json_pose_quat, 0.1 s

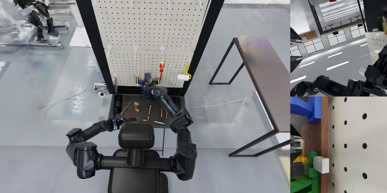R 639 -46 307, 65 0 -76, 0 -100 0, 17. L 398 49 207, 15 -96 22, -33 16 93, 24. Camera -149 -43 1369, 55 1 -83, 3 -100 1
{"right": {"position": [0.639, -0.046, 0.307], "rotation": [0.001, 0.939, -0.002, 0.345], "gripper": 0.017}, "left": {"position": [0.398, 0.049, 0.207], "rotation": [0.761, 0.623, -0.046, 0.178], "gripper": 0.024}}

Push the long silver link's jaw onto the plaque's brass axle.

{"right": {"position": [0.647, -0.046, 0.308], "rotation": [0.003, 0.949, -0.005, 0.317], "gripper": 0.000}, "left": {"rotation": [0.760, 0.623, -0.046, 0.178]}}
